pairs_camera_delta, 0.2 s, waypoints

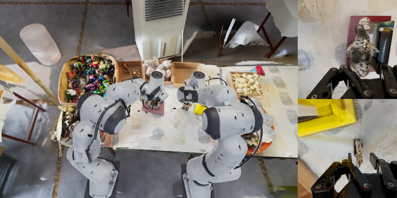R 290 30 1318, -1 51 86, -53 73 -43, 46. L 50 33 1310, 0 50 86, 8 -86 50, 52. Camera 1250, 0 -50 -87

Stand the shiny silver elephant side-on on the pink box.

R: position x=+1 y=+9 z=+15 rotation rx=+0.1 ry=+0.2 rz=+0.0 grip=-1 | L: position x=+1 y=+1 z=+4 rotation rx=+0.1 ry=+0.0 rz=+0.0 grip=-34
